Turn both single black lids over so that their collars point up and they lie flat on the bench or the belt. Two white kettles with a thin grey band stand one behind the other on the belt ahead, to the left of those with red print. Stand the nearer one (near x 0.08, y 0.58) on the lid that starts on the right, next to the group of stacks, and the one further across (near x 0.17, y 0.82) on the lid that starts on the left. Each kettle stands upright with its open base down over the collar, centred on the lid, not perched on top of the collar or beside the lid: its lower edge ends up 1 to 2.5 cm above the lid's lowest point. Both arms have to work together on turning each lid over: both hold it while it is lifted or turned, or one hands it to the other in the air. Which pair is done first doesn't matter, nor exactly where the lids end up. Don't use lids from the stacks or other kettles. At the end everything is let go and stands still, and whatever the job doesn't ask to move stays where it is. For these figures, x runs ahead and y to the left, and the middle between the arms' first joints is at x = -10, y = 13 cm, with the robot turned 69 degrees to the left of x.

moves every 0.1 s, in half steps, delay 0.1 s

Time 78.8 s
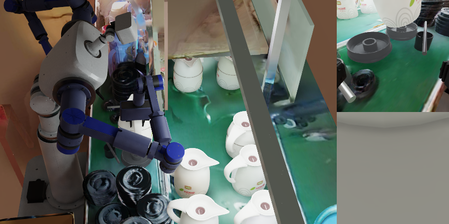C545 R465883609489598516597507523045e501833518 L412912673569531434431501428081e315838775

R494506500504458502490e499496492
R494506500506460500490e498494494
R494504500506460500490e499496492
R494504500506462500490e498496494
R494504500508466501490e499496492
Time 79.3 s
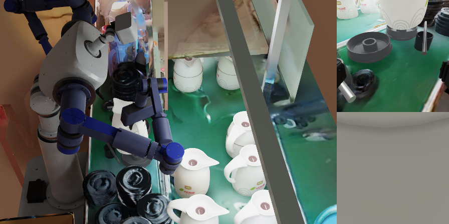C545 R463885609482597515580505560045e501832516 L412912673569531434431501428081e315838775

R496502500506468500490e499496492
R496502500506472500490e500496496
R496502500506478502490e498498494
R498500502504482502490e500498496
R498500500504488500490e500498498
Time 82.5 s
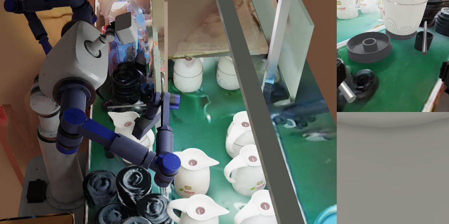C545 R472895603476595519559499581045e496836504 L412912673569531434431501428081e315838775

R506506494504500504490
R511508491506500506490
R513508489503500508490
R506504494
R506506494504502504490
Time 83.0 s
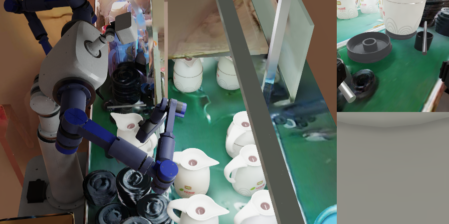C545 R474897602471593521559500581045e493838499 L412912673569531434431501428081e315838775

R511510493506500506490
R511510491505500508490
R506506494
R506506494502500504490
R506508494504500504490
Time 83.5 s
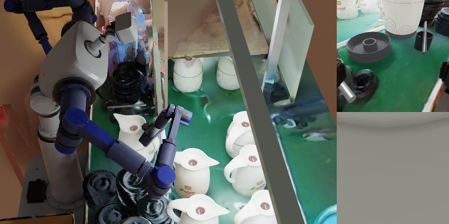C545 R476899600466591525559500581045e491841496 L412912673569531434431501428081e315838775

R506508494504502506490
R506506494504500506490
R504504496
R504504496
R506504496502500504490
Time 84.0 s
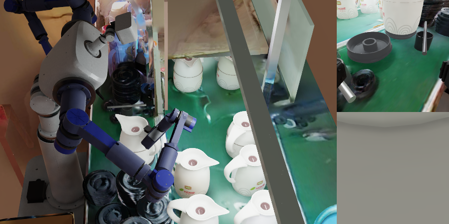C545 R478900599463589528559500581045e489843494 L412912673569531434431501428081e315838775

R504506496
R502506496502500504490
R504504496
R504504498502500502490
R502502498504500502490
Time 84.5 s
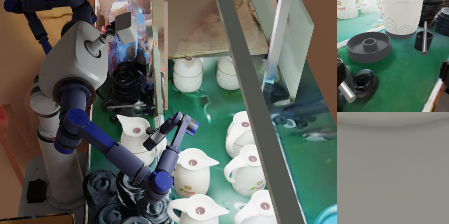C545 R479902598460587529559500581045e488844493 L412912673569531434431501428081e315838775

R502502498
R500504498
R500504500
R500504500
R500504500
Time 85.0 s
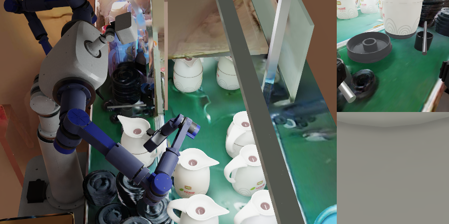C545 R480903597460586530559500580045e487845492 L412912673569531434431501428081e315838775

R498504500
R498506500
R500506500
R500504500
R498504500
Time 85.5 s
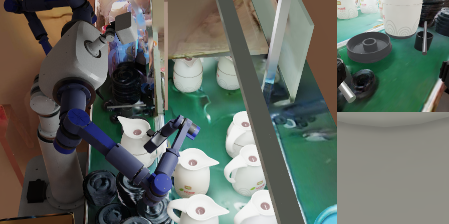C545 R480904597460586530560500580045e487845492 L412912673569531434431501428081e315838775

R500504500
R500502500
hold
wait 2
R500500498500500502514
R500500498500500502509
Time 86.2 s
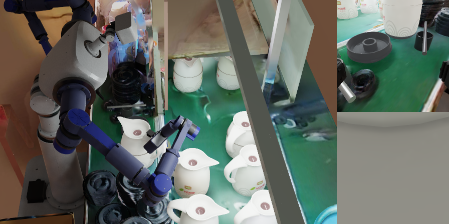C545 R480904597459586530559500580047e487845492 L412912673569531434431501428081e315838775

R500498500500500500506
hold
hold
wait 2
R502498498500500500511
R502496498500500500511
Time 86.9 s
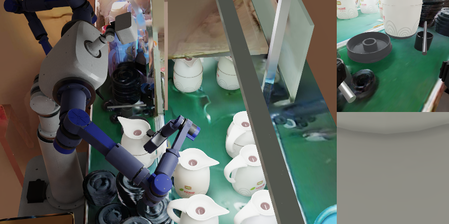C545 R480904598459586531559500580061e487845492 L412912673569531434431501428081e315838775

R506488496500500500513
R511480493500500500508
R515462491500500500512
R515448489500500500509
R517432489
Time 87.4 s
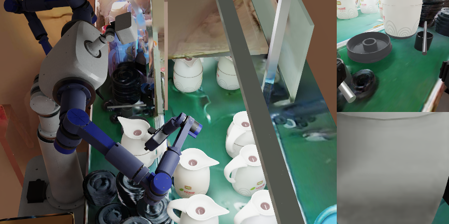C545 R482896596459586531559499581081e488841491 L412912673569531434431501428081e315838775

R517422489
R515414491
R513410491
R508448495
R502486498
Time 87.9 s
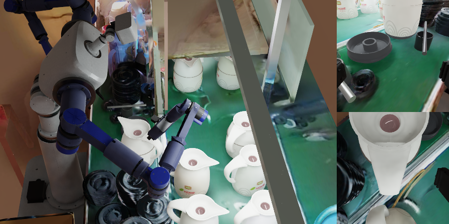C545 R486875594459586531559498581081e490833491 L412912673569531434431501428081e315838775

hold
hold
R510502505500504498500e502502502
R533506518498514494500e505512510
R562508536499528490500e508524523
R591510552501540488500e512536533
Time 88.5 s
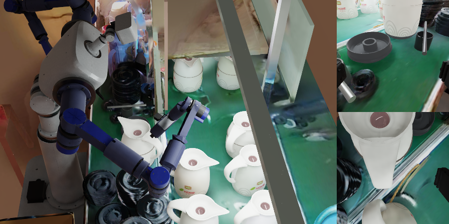C545 R493877597467588534568497573081e491835494 L412912673569531434431501428081e315838775

R616508560503550488500e511544543
R632506561505560488500e511552549
R646504558507568490500e508558555
R655504549510574495500e506560559
R656504535512576499500e500562560
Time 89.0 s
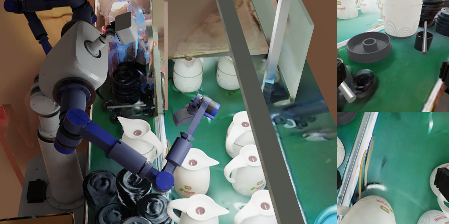C545 R531878613501587548597487520081e493848506 L412912673569531434431501428081e315838775

R649508516514576503500e496560560
R636514501514576505500e492558556
R621522486513570509500e490552551
R600528479513562509500e489546545
R576530475509552509500e487538537
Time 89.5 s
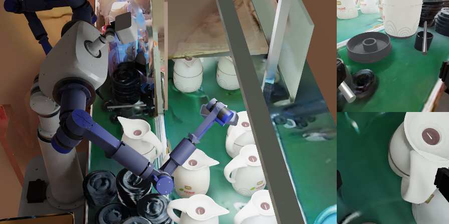C545 R567883612531583547587495451081e492862520 L412912673569531434431501428081e315838775

R554526478507536509500e490526529
R529516486506520504500e495516516
R510506495502508500500e498506506
hold
hold
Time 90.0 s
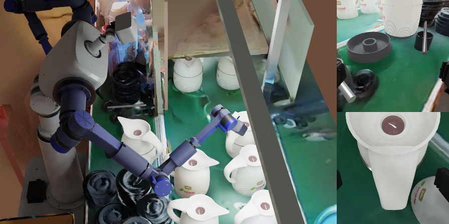C545 R575887608536582544577500436081e490867525 L412912673569531434431501428081e315838775

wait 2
R502506500498500502500
R506514498496500504500
R508516499
R506516498496498502500
R504520498496498504500
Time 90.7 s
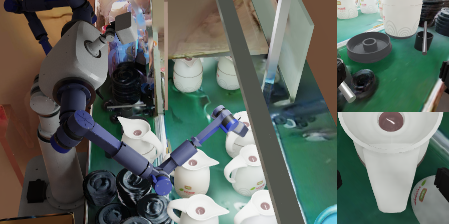C545 R576891608535584542577500436081e490867526 L412912673569531434431501428081e315838775

R502522502498500504500
R500526502496502504500
R498526502
R498526506498504500500
R498526506
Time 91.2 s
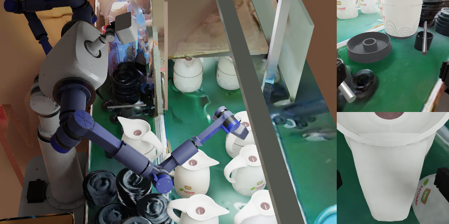C545 R576896609534586539576500435081e490867528 L412912673569531434431501428081e315838775

R495526508500506500495
R495526508500508500495
R496516504
R496516506500504500492
R495522508500506500492
